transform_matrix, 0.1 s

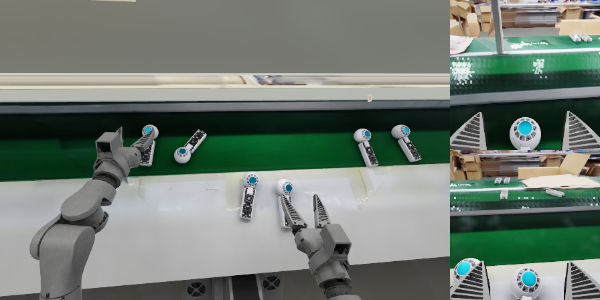R 397 -171 149, 88 -6 -46, -7 -100 -1, 98. L 660 366 141, 89 -7 -46, -7 -100 0, 99. Camera 288 116 758, 42 -9 -90, -6 -100 7
right matrix: 0.460 -0.074 0.885 0.397 -0.044 -0.997 -0.060 -0.171 0.887 -0.011 -0.462 0.149; gripper: 0.098
left matrix: 0.455 -0.074 0.887 0.660 -0.033 -0.997 -0.066 0.366 0.890 0.001 -0.456 0.141; gripper: 0.099

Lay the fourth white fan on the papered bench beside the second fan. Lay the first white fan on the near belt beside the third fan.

right matrix: 0.467 -0.075 0.881 0.395 -0.040 -0.997 -0.063 -0.172 0.883 -0.006 -0.469 0.148; gripper: 0.100
left matrix: 0.465 -0.076 0.882 0.657 -0.034 -0.997 -0.068 0.365 0.885 0.002 -0.466 0.138; gripper: 0.100
